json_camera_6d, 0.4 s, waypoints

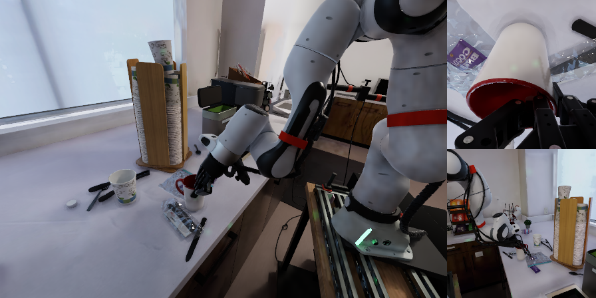R -98 150 614, -54 75 38, 16 54 -83, 13. Camera 520, 8 -88 -47
{"arm": {"position": [-0.098, 0.150, 0.614], "rotation": [0.827, 0.387, 0.408, 0.157, 0.538, -0.828], "gripper": 0.013}}

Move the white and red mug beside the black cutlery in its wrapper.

{"arm": {"position": [-0.110, 0.152, 0.607], "rotation": [0.814, 0.396, 0.426, 0.163, 0.548, -0.821], "gripper": 0.000}}
